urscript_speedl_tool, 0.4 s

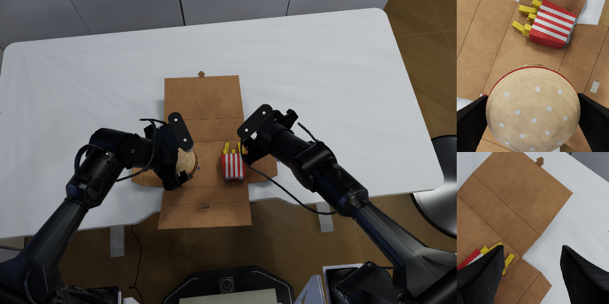R 51 692 323, -39 67 64, 71 -22 67, 54. L -118 712 251, 32 92 22, 42 7 -90, 82. Camera 854, -1 93 36, 100 1 0

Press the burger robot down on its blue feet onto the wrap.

speedl(in_tool([-0.033, 0.014, -0.004, 0.09, -0.22, 0.33]), a=5) # right
rq_move(117) # right
speedl(in_tool([0.081, -0.051, 0.100, -0.06, -0.27, 0.21]), a=5) # left
rq_move(149) # left
